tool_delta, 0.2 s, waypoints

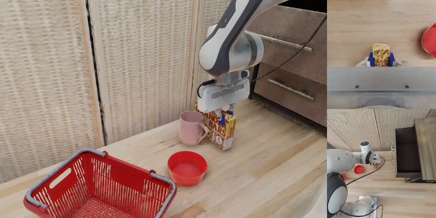R 209 451 705, 14 97 -22, -83 0 -56, 26. Camera 566, 0 51 86, 100 -1 0

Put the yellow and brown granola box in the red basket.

R505486470500500500494
